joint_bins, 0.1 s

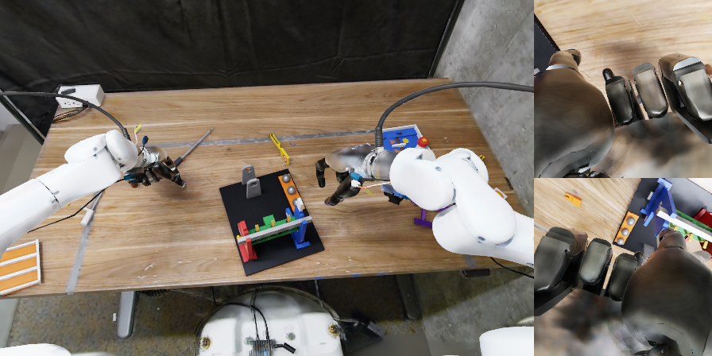R joints -42 -74 -14 -160 -16 -52 51, 398 -127 251, -9 22 -97, -100 -3 9, 35, tips -20 -143 240, -18 -187 241, 3 -143 142, 23 -147 143, 40 -148 124. L joints -6 64 80 -106 -21 44 -26, 563 225 84, -32 -43 -84, 75 43 -50, 36, tips -45 144 233, -44 189 232, -19 151 138, 1 153 133, 18 163 120. Camera 34 36 875, 55 -5 -83, -10 -100 0

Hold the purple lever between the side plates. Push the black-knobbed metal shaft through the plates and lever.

119 129 139 131 129 130 128 101 128 128 128 128 128 128 128 128 128 128 128 128 128 128 128 129 128 127 127 128 130 131 101 128 128 128 128 128 128 128 128 128 128 128 128 128 128 128
